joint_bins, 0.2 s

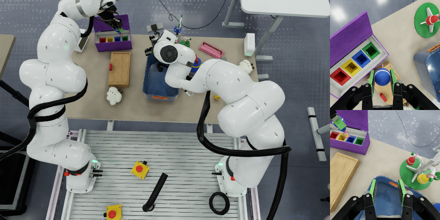R joints 62 13 -27 -115 -38 166 52, 581 33 192, 69 21 -70, 35 -93 7, 50. L joints -9 28 4 -78 -22 111 32, 712 252 175, 7 -32 -94, -48 -84 25, 36. Camera -184 -23 1149, 39 0 -92, 3 -100 2

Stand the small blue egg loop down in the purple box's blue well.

147 131 105 127 90 119 186 143 118 129 137 114 147 161 113 103
